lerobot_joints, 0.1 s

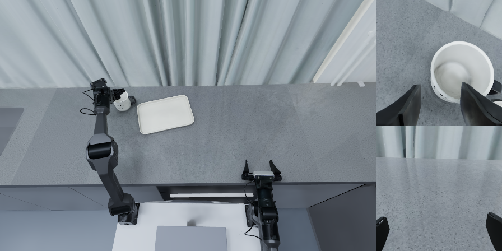R joints -2 -2 3 -5 10 3, 185 -300 77, 99 -4 -13, -4 -100 6, 100. L joints 12 110 -109 6 54 -22, 509 422 139, 58 24 -78, 50 -86 11, 41. Camera -168 -9 920, 55 3 -84, 2 -100 -2
{"right_j1.pos": -1.7, "right_j2.pos": -2.0, "right_j3.pos": 2.6, "right_j4.pos": -4.7, "right_j5.pos": 10.1, "right_j6.pos": 2.5, "right_grip.pos": 100, "left_j1.pos": 12.0, "left_j2.pos": 110.2, "left_j3.pos": -108.6, "left_j4.pos": 6.2, "left_j5.pos": 54.1, "left_j6.pos": -22.3, "left_grip.pos": 41}

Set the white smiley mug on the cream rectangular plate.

{"right_j1.pos": -1.7, "right_j2.pos": -2.0, "right_j3.pos": 2.6, "right_j4.pos": -4.7, "right_j5.pos": 10.1, "right_j6.pos": 2.5, "right_grip.pos": 100, "left_j1.pos": 13.0, "left_j2.pos": 115.8, "left_j3.pos": -111.0, "left_j4.pos": 5.6, "left_j5.pos": 50.7, "left_j6.pos": -21.1, "left_grip.pos": 40}
